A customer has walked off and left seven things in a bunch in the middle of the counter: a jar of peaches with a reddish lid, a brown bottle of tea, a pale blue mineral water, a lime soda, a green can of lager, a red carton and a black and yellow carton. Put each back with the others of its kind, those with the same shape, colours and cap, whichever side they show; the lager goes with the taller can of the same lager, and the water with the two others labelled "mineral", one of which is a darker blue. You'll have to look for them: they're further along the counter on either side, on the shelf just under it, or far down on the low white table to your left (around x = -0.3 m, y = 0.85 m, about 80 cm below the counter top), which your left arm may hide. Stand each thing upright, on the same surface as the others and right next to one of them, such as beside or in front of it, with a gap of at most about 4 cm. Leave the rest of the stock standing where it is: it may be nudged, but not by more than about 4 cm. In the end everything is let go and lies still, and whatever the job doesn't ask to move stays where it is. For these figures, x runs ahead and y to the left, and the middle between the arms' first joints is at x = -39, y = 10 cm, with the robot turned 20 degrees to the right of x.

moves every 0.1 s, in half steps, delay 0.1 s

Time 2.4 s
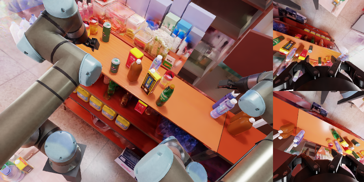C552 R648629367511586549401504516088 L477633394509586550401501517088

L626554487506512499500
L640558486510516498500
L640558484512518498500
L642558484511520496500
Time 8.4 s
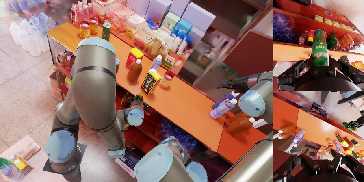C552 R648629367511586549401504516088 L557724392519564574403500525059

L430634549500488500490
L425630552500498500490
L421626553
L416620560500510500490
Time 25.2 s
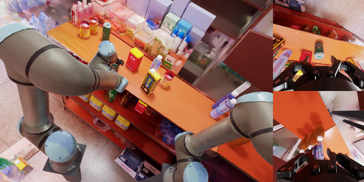C552 R738666339484587547405500468057 L513698448517582555404500529087

L504518518
L504508507
hold
hold
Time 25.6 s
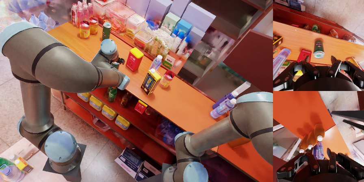C552 R738666339484587547405500468057 L513700451517582555404500529087

L504514507
L507524513
L511544526
L513554534
L514556538
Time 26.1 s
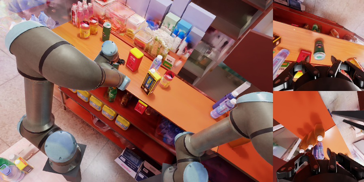C552 R738666339484587547405500468057 L515706454517582555404500529087

L511548533
L507538525
L506534521
L506526517500500500460
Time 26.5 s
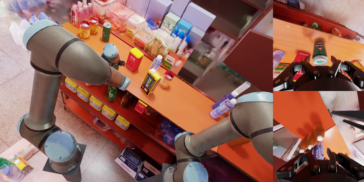C552 R738666339484587547405500468057 L516714459517582555404500529087

L505520515500500500460
L502510508500500500460
L501502504500500500460
L500502500498500500460
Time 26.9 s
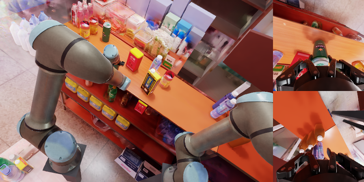C552 R738666339484587547405500468057 L517716461517582555404500528065

L500502500498500500460
L500502500498500500460
hold
hold
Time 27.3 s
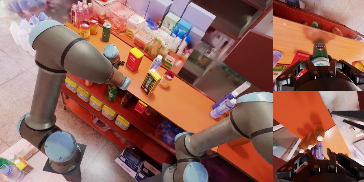C552 R738666339484587547405500468057 L517716461517582555404500528065

L500488498
L500472498
L499448504
L498434511
L494436532502498500490
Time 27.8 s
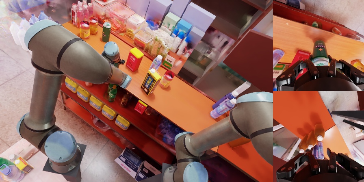C552 R738666339484587547405500468057 L517709462516582554404500528065

L489446549
L481462589502494500490
L473474611500492500490
L467482639500488500490
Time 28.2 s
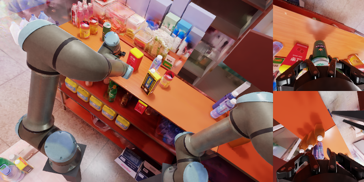C552 R738666339484587547405500468057 L514701475515582556403500525065

L464486646498490500490
L463490652500490500490
L465494650500490500490
L470502633500490500490
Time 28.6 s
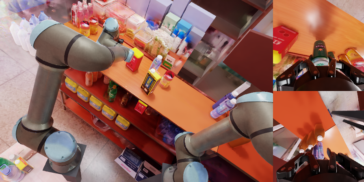C552 R738666339484587547405500468057 L507698502511582556402500519065

L471508618500492500490
L479524586
L480534565500496500490
L489542537
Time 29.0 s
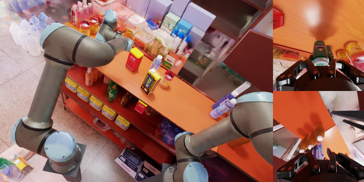C552 R738666339484587547405500468057 L503702519509582557401500515065

L491538524
L496524511
L497510507
hold
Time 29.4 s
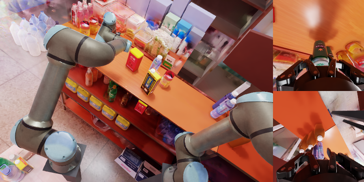C552 R738666339484587547405500468057 L502707522508582556401500514065

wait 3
L495512507
L491522516
L489532516
L493532514
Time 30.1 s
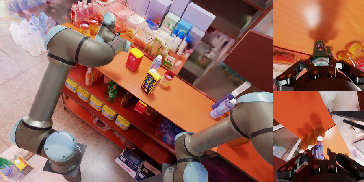C552 R738666339484587547405500468057 L501710525508582557401500514065

L495530507
L497526505
L498520502
L500516502
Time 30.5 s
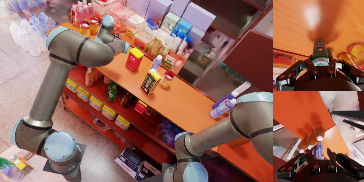C552 R738666339484587547405500468057 L500714526509582557401500514065

L500512500500500502522
L500506500500500500522
L500502498500500500522
L502502498498500500517
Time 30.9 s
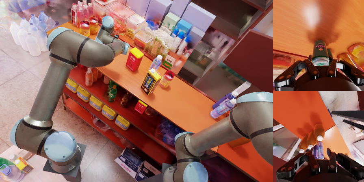C552 R738666339484587547405500468057 L500716526509582557401500514084

hold
hold
hold
hold
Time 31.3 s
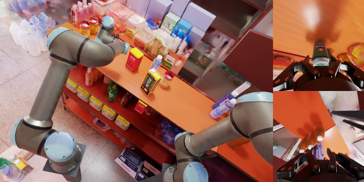C552 R738666339484587547405500468057 L500716526508582556401500514087

L501486494
L498472488
L498448478
L497436474
L517428462
L535428452500498500500
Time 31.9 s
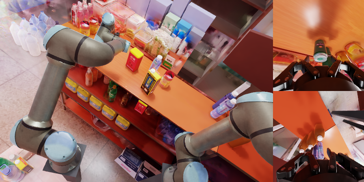C552 R738666339484587547405500468057 L500706521508582556401500514087

L571428435500494500500
L591428427500492500500
L612432418500492500500
L616436417500494500500
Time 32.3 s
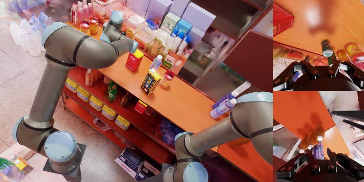C552 R738666339484587547405500468057 L515693509506582557401500510087

L620442417500492500500
L620444417502492500500
L622446416502492500500
L622448416500492500500
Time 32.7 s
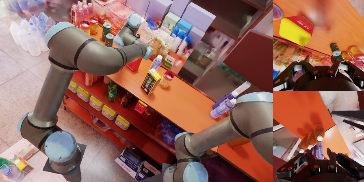C552 R738666339484587547405500468057 L537683494503582557400500506087

L624452416500492500500
L624456416500492500500
L626460416502492500500
L626466416502492500500
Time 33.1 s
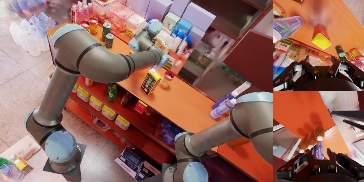C552 R738666339484587547405500468057 L560676478500582557400500501087

L627476413502492500500
L627484413502494500500
L627498411504494501500
L627512411504494501500
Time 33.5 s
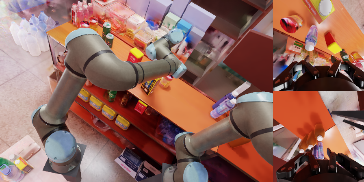C552 R738666339484587547405500468057 L583672462498581558400500496087

L623532410504494501500
L618542409504496499500
L606560409506496501500
L599568413506496501500
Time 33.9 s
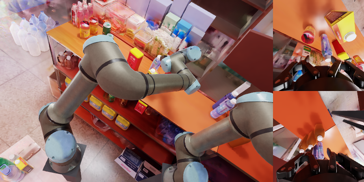C552 R738666339484587547405500468057 L605679446496579561400501493087

L578576431507498503500
L563574449506498501500
L536562478
L522552498
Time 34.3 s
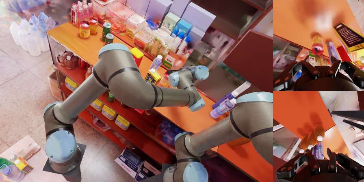C552 R738666339484587547405500468057 L618692435495577564400500492087

L505528507
L501514506
hold
hold
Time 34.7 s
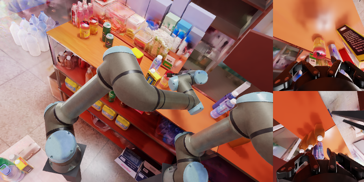C552 R738666339484587547405500468057 L618696436495577564400500491087

L500510508
L497522517
L497540533
L494550542
L495552544
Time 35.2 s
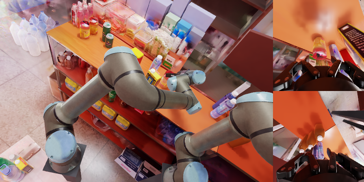C552 R738666339484587547405500468057 L618701441495577564400500491087

L495546538
L498536531
L499530525
L500522518500500500460
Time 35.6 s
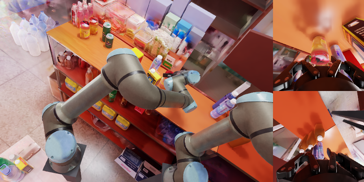C552 R738666339484587547405500468057 L617709447495577564400500491087

L499520516500500500460
L498510511500500500460
L497504505500500502460
L496504501498500502460
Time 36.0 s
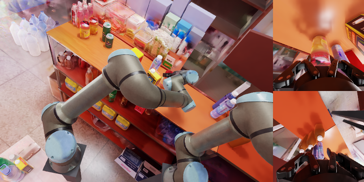C552 R738666339484587547405500468057 L617710449495577564400501491075

L498504500498500502460
hold
hold
hold
